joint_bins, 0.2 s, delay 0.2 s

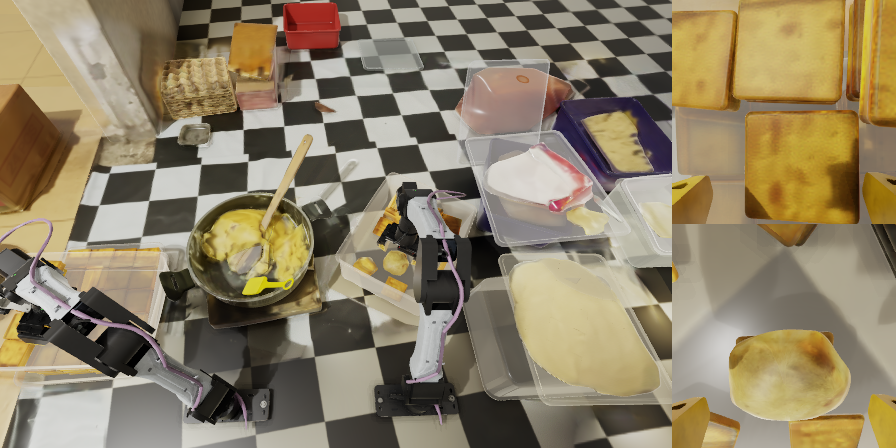R joints -1 121 94 -68 -2 30, 383 -234 54, -7 3 -100, -53 -85 1, 81. L joints 59 112 93 -50 -22 -26, 181 648 132, -14 49 -86, 99 3 -15, 74. Camera -108 -17 967, 55 -3 -83, -3 -100 1

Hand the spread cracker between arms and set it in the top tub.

128 129 125 132 128 128 216 128 128 125 132 128 128 201
